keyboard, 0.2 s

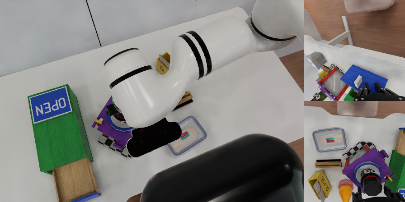R -68 551 236, -14 94 31, -91 0 -42, 61. L -242 710 -18, 34 58 74, -81 58 -9, 21. Camera 767, 0 91 41, 100 0 0

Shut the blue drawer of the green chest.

R> d31 r22 w11 L> a10 w25
